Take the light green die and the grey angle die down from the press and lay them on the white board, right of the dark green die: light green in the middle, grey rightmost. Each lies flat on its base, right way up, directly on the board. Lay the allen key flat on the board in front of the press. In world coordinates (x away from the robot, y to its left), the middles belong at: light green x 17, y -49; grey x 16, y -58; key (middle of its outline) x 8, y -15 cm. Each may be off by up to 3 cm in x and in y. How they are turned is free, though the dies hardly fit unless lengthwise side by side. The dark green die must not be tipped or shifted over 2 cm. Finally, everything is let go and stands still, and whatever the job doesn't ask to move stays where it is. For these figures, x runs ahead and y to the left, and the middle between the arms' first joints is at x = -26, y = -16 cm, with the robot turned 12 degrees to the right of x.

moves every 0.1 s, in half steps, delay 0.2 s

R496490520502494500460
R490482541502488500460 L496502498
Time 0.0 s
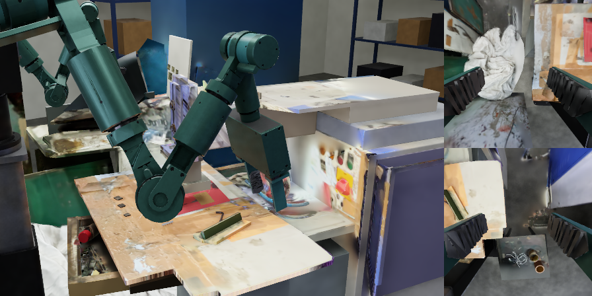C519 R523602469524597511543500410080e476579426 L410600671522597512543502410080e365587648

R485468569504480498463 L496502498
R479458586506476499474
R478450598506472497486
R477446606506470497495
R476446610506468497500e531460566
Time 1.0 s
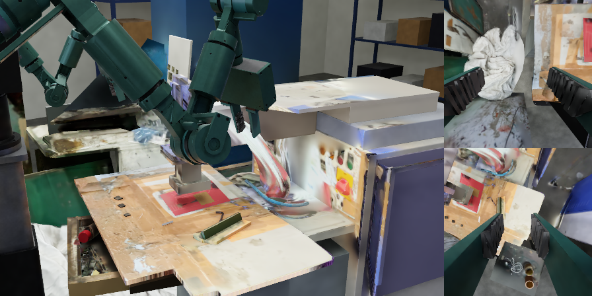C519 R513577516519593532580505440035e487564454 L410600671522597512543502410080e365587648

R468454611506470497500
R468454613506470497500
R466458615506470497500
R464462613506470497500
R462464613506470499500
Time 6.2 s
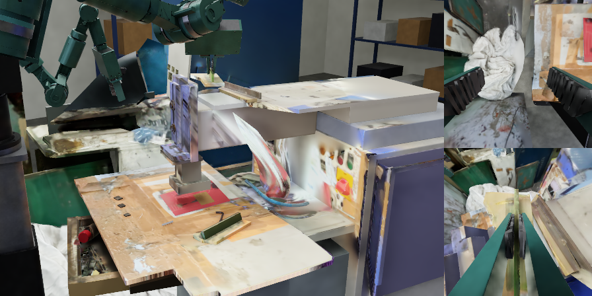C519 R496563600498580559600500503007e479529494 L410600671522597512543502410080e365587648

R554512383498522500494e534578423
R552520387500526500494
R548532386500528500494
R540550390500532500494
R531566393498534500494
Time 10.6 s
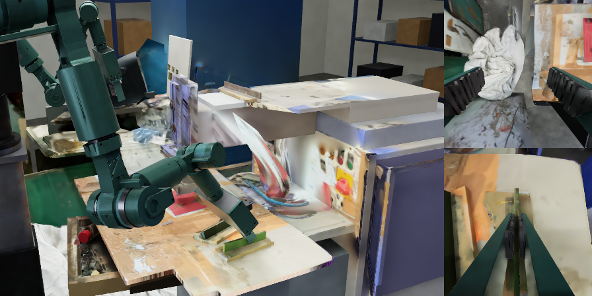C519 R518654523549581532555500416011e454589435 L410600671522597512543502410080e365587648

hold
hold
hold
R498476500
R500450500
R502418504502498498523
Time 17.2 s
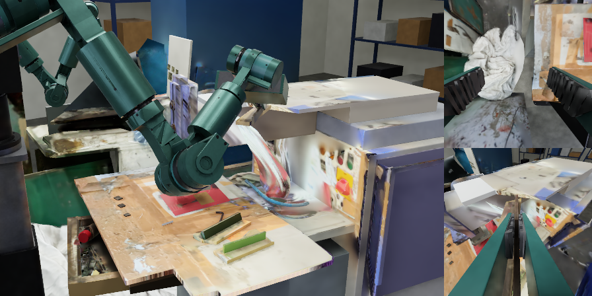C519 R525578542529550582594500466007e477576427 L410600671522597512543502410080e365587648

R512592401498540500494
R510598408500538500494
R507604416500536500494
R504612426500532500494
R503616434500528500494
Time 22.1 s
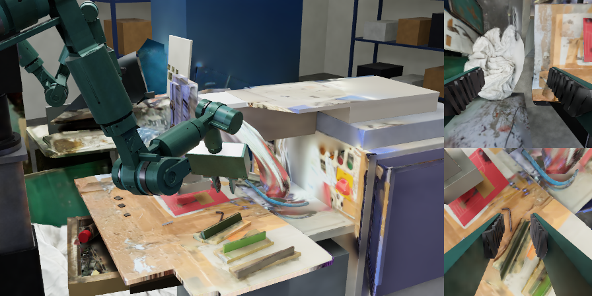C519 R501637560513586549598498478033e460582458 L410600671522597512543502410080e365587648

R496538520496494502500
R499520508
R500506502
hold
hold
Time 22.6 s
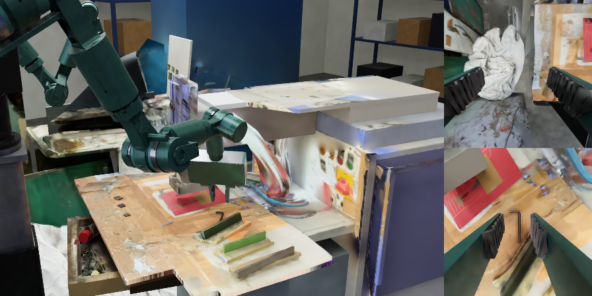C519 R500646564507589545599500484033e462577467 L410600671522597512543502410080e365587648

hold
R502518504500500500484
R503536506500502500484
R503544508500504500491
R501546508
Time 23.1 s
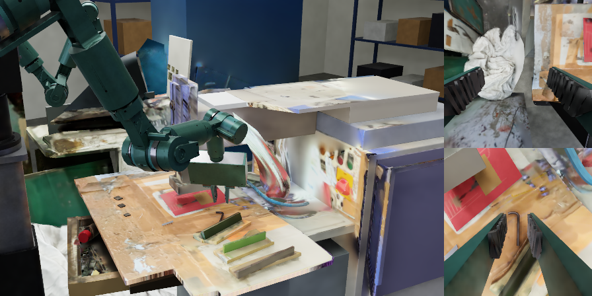C519 R500650564508589545599500484020e462576468 L410600671522597512543502410080e365587648

R501534506
R502524504
R502518504
R500516504
R500510502500500500481
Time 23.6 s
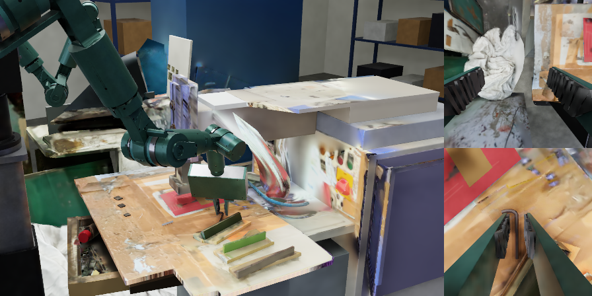C519 R501659565509589545598499483019e462575472 L410600671522597512543502410080e365587648

R500504500500500500481
R500500500500500500490
hold
hold
hold
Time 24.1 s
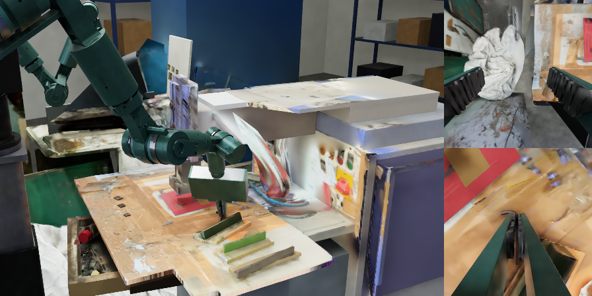C519 R501659566509589545598499482005e461575471 L410600671522597512543502410080e365587648

R498474496
R497450492
R472434481500506500496
R447426472500512500496
R407460464500518500496
R381492461500524500496
R367506464498526502496
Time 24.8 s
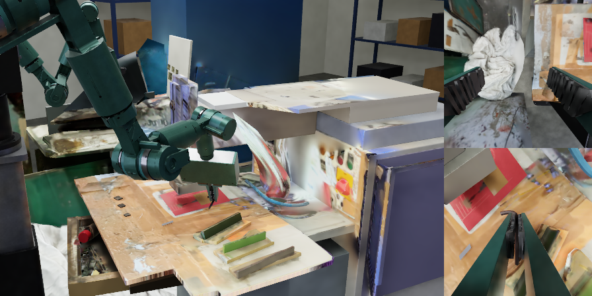C519 R491643561513588545596499473005e452582464 L410600671522597512543502410080e365587648

R368504472500526500496
R376506513500526500496
R383510546500524500496
R410506589502518500496e455466580
R436510612500514500496e495448602
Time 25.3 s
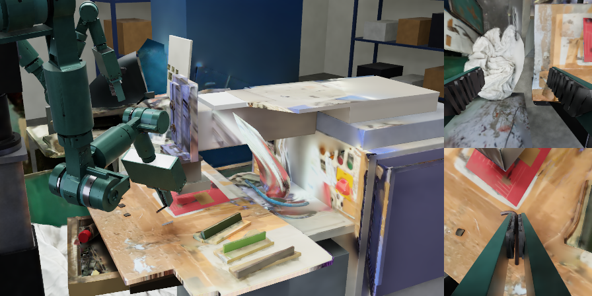C519 R455647563523589539586500449005e428586466 L410600671522597512543502410080e365587648

R468520597500510498496
R470532575
R486542535e524472541
R497538514e534486518
R506530503
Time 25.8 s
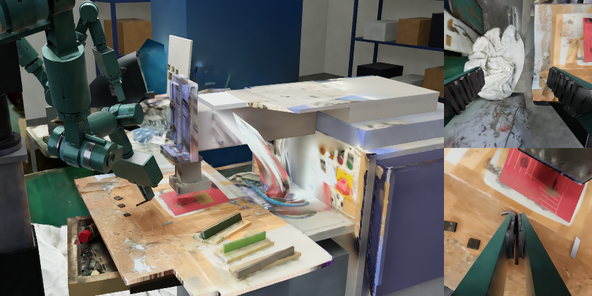C519 R447655581525589538582501443005e425577482 L410600671522597512543502410080e365587648

R502524500
R500512500
Re512498503
Re510498501
hold
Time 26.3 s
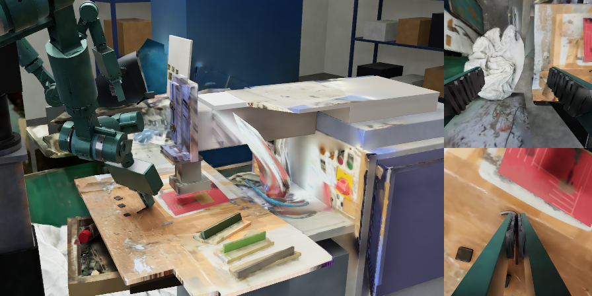C519 R447659581526589538583500444005e428576484 L410600671522597512543502410080e365587648

hold
hold
R500500500500502500520
R500500500500502500520
R500480498500500500513
R500458498e521504490
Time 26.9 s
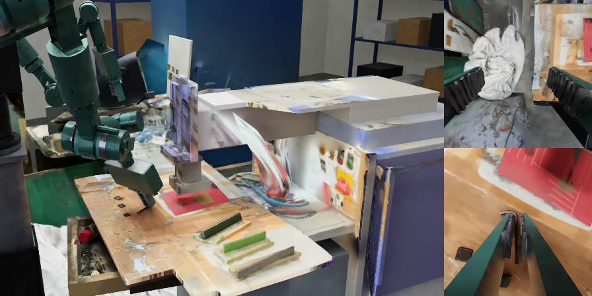C519 R447659581526589538582500443022e430576483 L410600671522597512543502410080e365587648

R494440483500500500540e527514477
R493428467500500500540
R488432457500502500540
R485442450500502500536
R488458459500500500524e525514472
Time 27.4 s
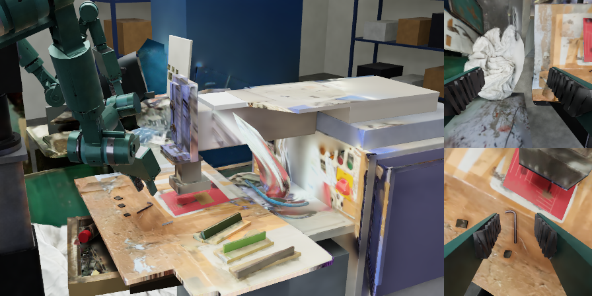C519 R445642574526589538582500443061e433580477 L410600671522597512543502410080e365587648

R493472469500500500513e532504483
R499486486
R500496498
hold
hold
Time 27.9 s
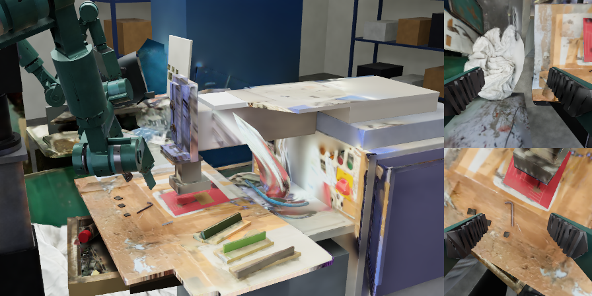C519 R444637569526589538582500443079e436582472 L410600671522597512543502410080e365587648

hold
hold
hold
hold
hold
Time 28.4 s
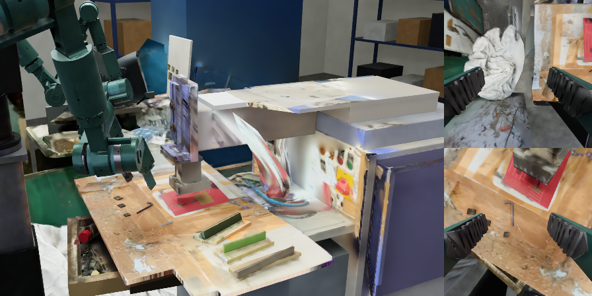C519 R444637569526589538582501443079e436582472 L410600671522597512543502410080e365587648

hold
hold
hold
hold
hold
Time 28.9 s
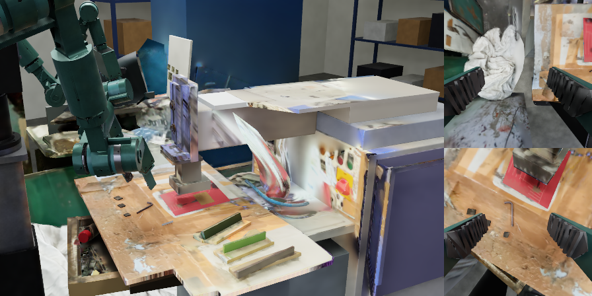C519 R444637569526589538582501443079e436582473 L410600671522597512543502410080e365587648

done
